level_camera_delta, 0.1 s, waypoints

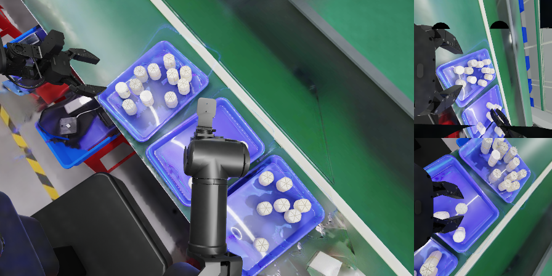R 9 941 264, 3 94 33, 100 0 -9, 56. L -324 871 459, 64 74 21, 30 0 -95, 97. Camera 1021, 0 96 28, 100 0 0

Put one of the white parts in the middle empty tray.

R510440480506507499501 L530520500497520514467
